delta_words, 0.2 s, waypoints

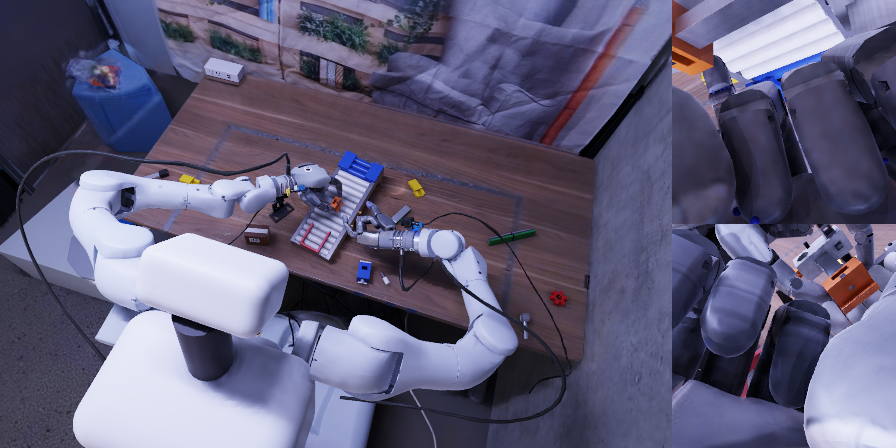R 57 1088 697, -47 -11 88, 86 -29 42, 64, tips -58 -127 242, -54 -203 242, -19 -135 144, 4 -133 146, 21 -137 140. L -11 1125 751, 29 96 1, 49 -16 86, 34, tips -82 145 216, -82 190 217, -35 142 114, -14 142 110, 7 145 107. Camera 1221, 0 86 51, 100 0 0

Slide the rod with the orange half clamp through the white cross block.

R right 0 tipaway 0 open 2i500500500m500500500 L left 5 up 1 away 2 cw 1 close 34t500500500m500500500
